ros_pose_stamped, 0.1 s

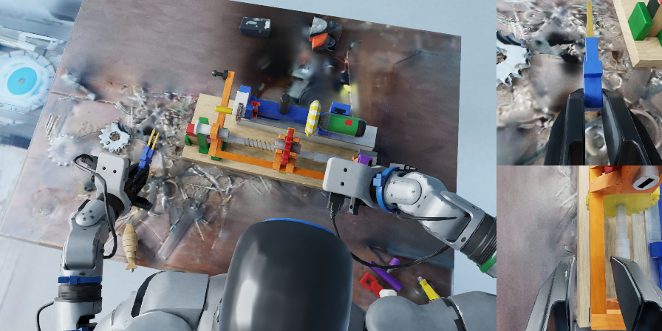R 238 -57 117, 22 60 -76, 97 -4 25, 27. L 221 284 37, 82 -18 -54, -14 -98 12, 12. Camera -1 41 859, 31 6 -95, 19 -98 0
right_pose: {position: {x: 0.2378, y: -0.0568, z: 0.1173}, orientation: {x: -0.649, y: -0.679, z: -0.315, w: 0.136}}
right_gripper: {position: 0.0270}
left_pose: {position: {x: 0.2212, y: 0.2840, z: 0.0372}, orientation: {x: 0.877, y: -0.033, z: 0.472, w: 0.085}}
left_gripper: {position: 0.0115}

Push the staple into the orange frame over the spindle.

right_pose: {position: {x: 0.2425, y: -0.0549, z: 0.1182}, orientation: {x: -0.646, y: -0.680, z: -0.322, w: 0.129}}
right_gripper: {position: 0.0258}
left_pose: {position: {x: 0.1981, y: 0.2555, z: 0.0559}, orientation: {x: 0.833, y: -0.050, z: 0.527, w: 0.161}}
left_gripper: {position: 0.0000}
